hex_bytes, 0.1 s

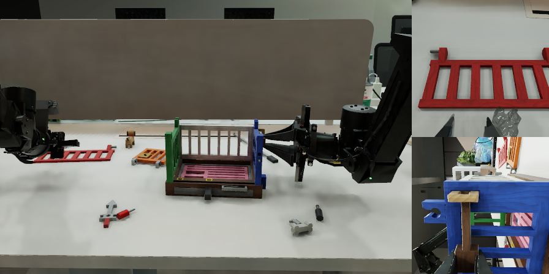R 129 246 699, -97 -1 24, 0 100 1, 17. L -368 296 774, -6 50 86, 100 1 7, 25. Camera 343, 0 32 95, 100 0 0

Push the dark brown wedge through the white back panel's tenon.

7F97FF8038037F87F3FFF800800800800800800B69
